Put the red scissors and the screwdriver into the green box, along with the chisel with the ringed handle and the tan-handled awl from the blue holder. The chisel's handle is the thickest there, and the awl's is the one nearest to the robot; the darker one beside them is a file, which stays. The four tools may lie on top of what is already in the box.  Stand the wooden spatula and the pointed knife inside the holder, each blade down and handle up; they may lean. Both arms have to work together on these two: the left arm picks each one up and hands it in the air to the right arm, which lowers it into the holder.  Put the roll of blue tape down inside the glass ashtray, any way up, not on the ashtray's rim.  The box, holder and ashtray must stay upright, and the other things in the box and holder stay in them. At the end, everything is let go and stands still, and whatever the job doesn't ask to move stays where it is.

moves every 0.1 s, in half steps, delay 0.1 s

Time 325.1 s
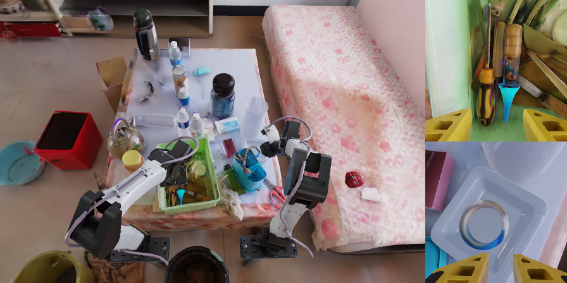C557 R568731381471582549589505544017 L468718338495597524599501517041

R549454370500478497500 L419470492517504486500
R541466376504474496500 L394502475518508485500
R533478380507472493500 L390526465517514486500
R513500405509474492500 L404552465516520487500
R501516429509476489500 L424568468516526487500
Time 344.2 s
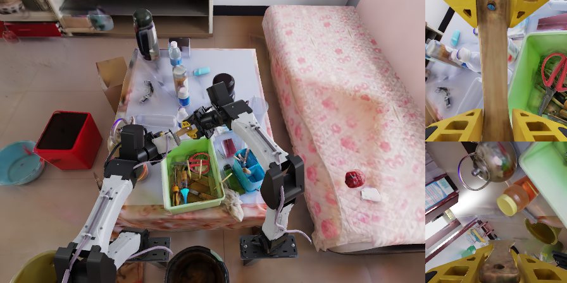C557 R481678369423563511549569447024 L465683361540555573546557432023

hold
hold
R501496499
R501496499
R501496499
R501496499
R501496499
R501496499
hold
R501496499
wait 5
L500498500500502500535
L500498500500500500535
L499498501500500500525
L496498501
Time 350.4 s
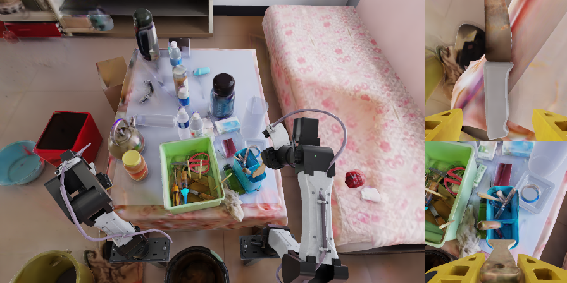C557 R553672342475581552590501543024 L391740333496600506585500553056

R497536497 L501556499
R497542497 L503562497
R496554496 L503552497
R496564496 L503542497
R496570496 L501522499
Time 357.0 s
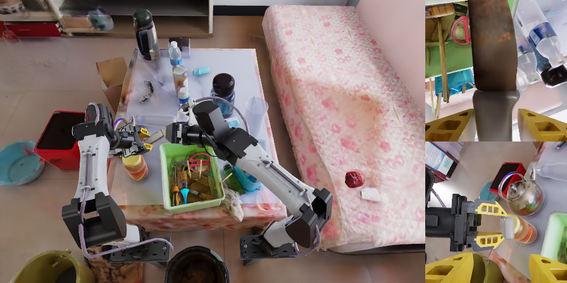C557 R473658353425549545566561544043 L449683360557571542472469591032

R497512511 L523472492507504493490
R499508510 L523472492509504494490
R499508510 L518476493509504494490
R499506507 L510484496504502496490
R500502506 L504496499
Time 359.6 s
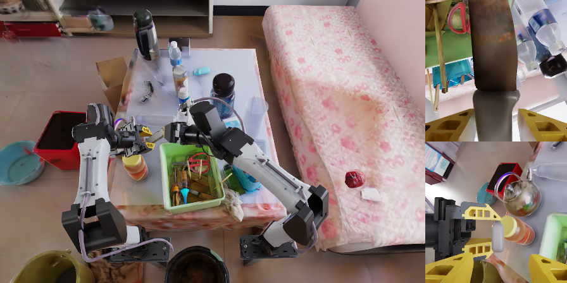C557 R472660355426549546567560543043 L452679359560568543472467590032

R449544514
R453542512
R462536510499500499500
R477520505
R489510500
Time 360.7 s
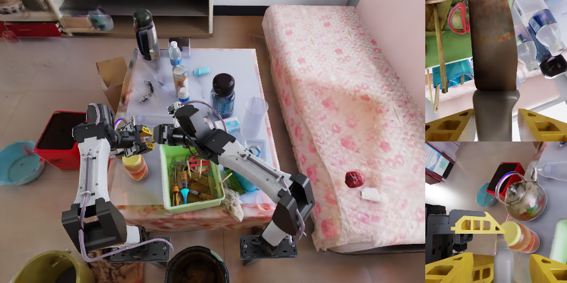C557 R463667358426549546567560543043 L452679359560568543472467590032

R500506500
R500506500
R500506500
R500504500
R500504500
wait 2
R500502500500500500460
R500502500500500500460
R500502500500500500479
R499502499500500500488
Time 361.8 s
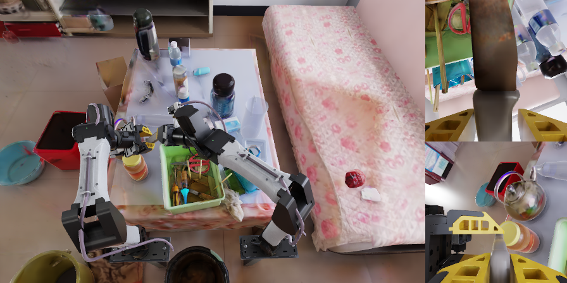C557 R463668359427550546568560542012 L452679359560568543472467590032

R499502499500500500488
R499500499500500500488
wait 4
L500498500500500500526
L500498500500502500526
L500498500500500500521
R504502501 L499498504
R504500501 L499496504
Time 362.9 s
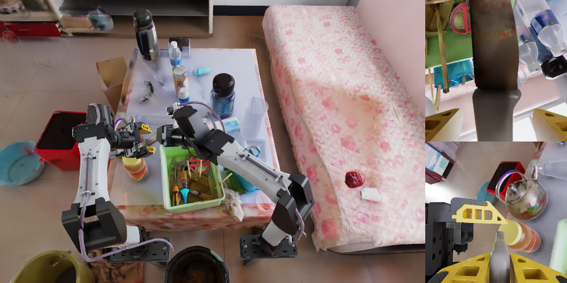C557 R462668358426550546567560543012 L452680359560568543472468591056

R504500501 L499498504
R504500501 L487484496
R504502501 L476472487
R521502507 L456448473506502503500
R538504513 L438432466510504504500
R575498519501500496490 L442446470520516520500
R606482519506498492490 L452470477529528536500
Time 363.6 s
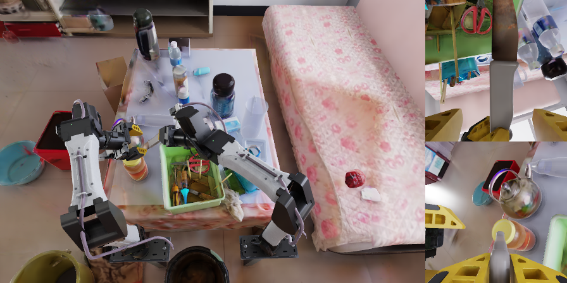C557 R465671360429553547570559540012 L445672352559570540472471591056

R634464511513498482490 L461500477532542553500
R643458505517496475490 L459518473531550568500
R646460502519494468490 L456522467529558578500
R646464505520492463490 L455520460526562581500
R643456508524490462490 L455520454521568584500
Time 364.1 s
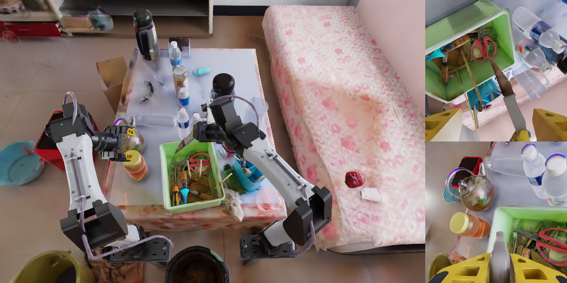C557 R496673364445567550583545533012 L438673349545580539509452587056

R643440511527488462490 L454522453515572584500
R643442508531490461490 L452524452511572582500
R641450507536490459490 L451524450508572582500
R626454502523486461490 L452528452505572582500
R613456501506484460490 L451526456508570582500
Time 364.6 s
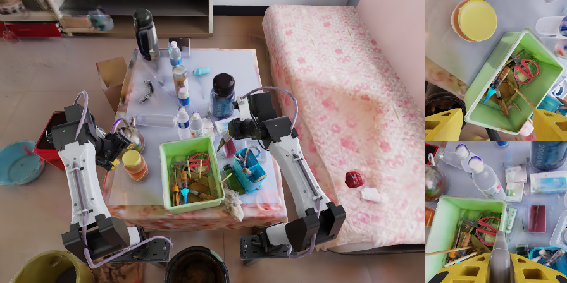C557 R528670367464575556592519534012 L431676342518592535566462565056

R585448506495482466490 L454524459505562574500
R565446517489480472490 L456522461504554566500
R547458516487480479490 L465518470501542552500
R539468517489482483490 L473518476498534541500
R527494510492486489490 L483514483497522528500
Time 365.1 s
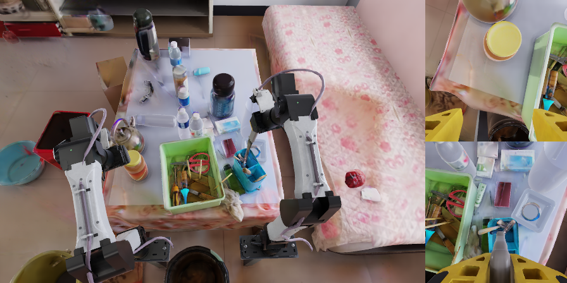C557 R545664367478589540592506539012 L424679336493591540594493532056

R520514509494488491490 L489510486497512517500
R511522500497492494490 L493508490497506508500
R506526497499494496490 L494508491499502507500
R504518496 L494506491
R503500492 L494508491
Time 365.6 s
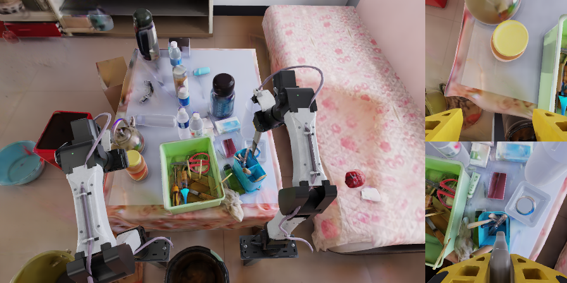C557 R548669369480591536591504541012 L423680336490591539596499527056

R501488490506496500490 L497504494
R500488492504496501490 L499502496
R501488490504496501490
R501486490504496501490
R500486492
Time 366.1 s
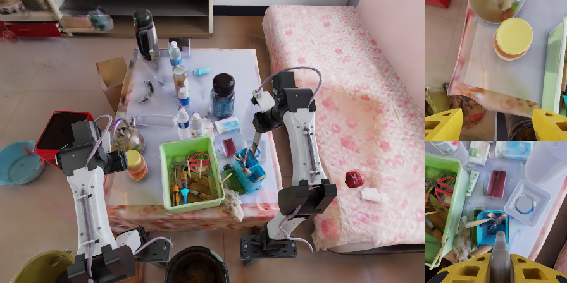C557 R548670369480591536591503542012 L423680334488591539596501527056

R499490493
R497494494
R497498497
R496498499
hold
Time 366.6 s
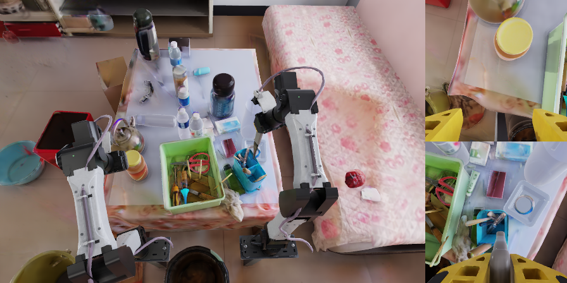C557 R548668368480591537590503543012 L423680334488591539596501527056

hold
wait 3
R500506500
R499514499
R499530496
R499542496
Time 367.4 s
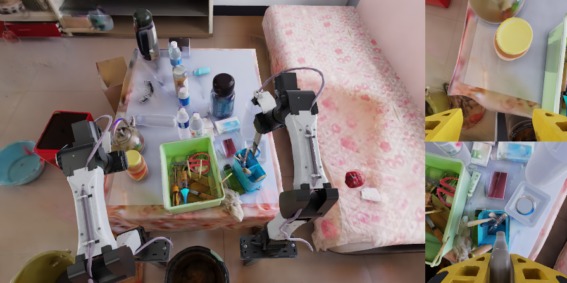C557 R548669368479590537590503544012 L423680334488591539596501527056

R499558496
R499568496
R499576493
R497578491
R497580491
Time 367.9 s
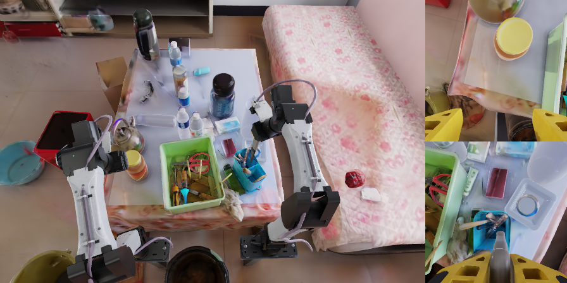C557 R548680367479590538590503544012 L423680334488591539596501527056

R497580491
R499572490
R499562490
R499548493
R499542493
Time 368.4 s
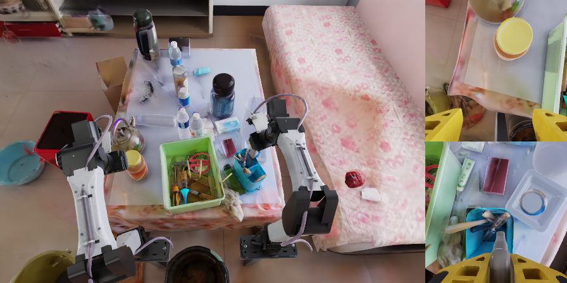C557 R548694367479590537590503543012 L423680334488591539596501527056

R497530494
R497520494
R499510496
R500508497
R499510499
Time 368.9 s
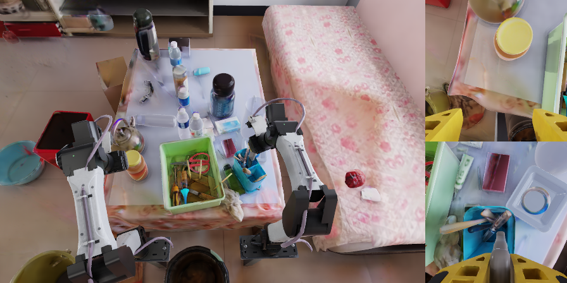C557 R548697366479590537590503543012 L423680334488591539596501527056

R499508499
R499506499
R501504499
hold
hold
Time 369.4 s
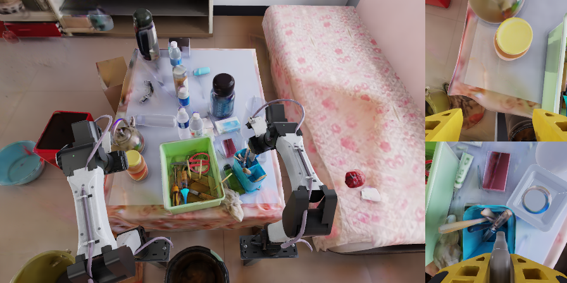C557 R548698366479591537590503543012 L423680334488591539596501527056

hold
hold
R501500501501500499538
R500500500501500499538
R501500499500500500526
hold
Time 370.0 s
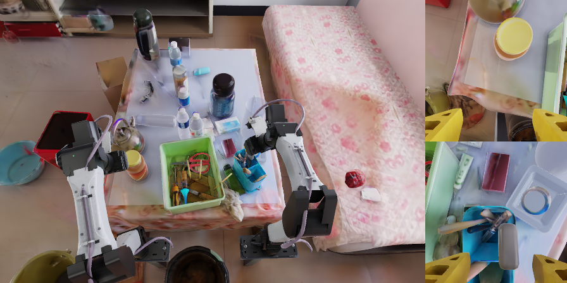C557 R548698366479590537590503543048 L423680334488591539596501527056

hold
hold
R501484496
R504466493
R507428490
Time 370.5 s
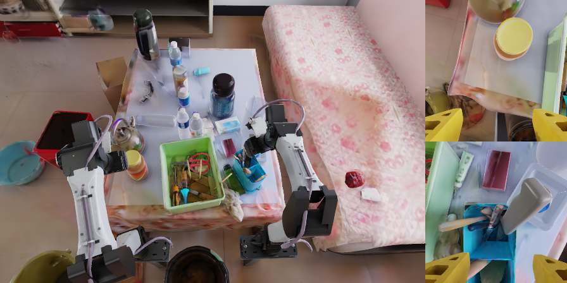C557 R548699364479591535590504543048 L423680334488591539596501527056

R509390497508500500500
R511376500514500500500
R513382502514500500500
R510408501511498500500
R507428504508498500500
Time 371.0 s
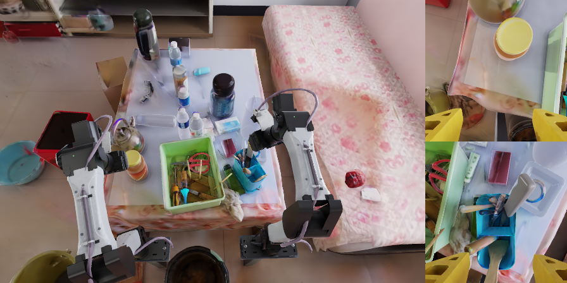C557 R550681360480592535591504542048 L423680334488591539596501527056

R504458507506496500500
R501478513504496499500
R501492513
R500496511
R500496511
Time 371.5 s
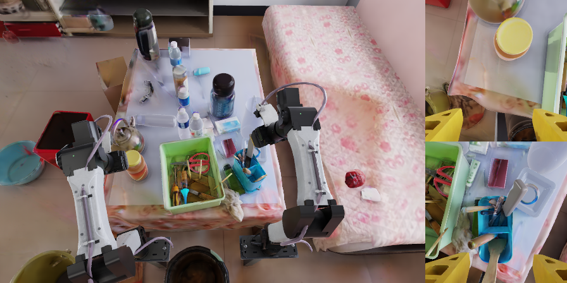C557 R550674360480591537591503542048 L423680334488591539596501527056

R500496511
R500496508
R500498506
hold
hold
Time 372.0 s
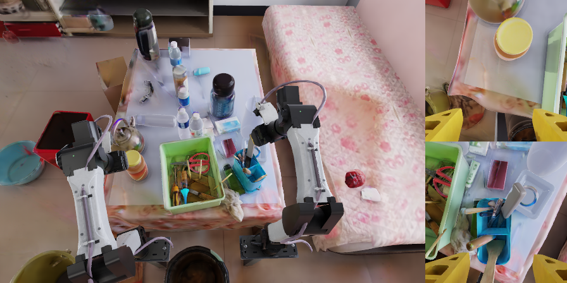C557 R550674361480591537590502543048 L423680334488591539596501527056

hold
hold
hold
hold
hold
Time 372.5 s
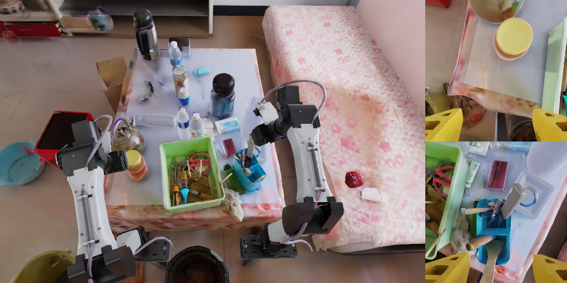C557 R550674361480591537590502544048 L423680334488591539596501527056

hold
hold
hold
hold
hold
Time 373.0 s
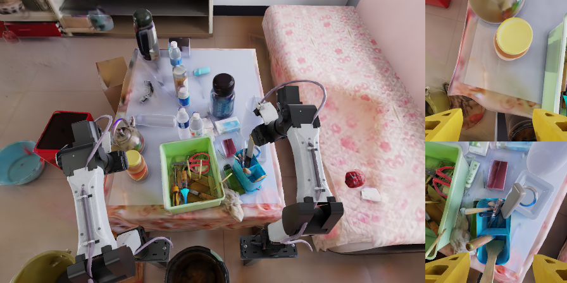C557 R550674361480591537590502543048 L423680334488591539596501527056

hold
hold
hold
hold
hold
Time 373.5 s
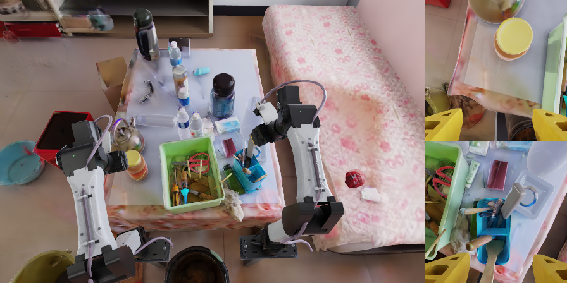C557 R550674361480591537590502543048 L423680334488591539596501527056

done
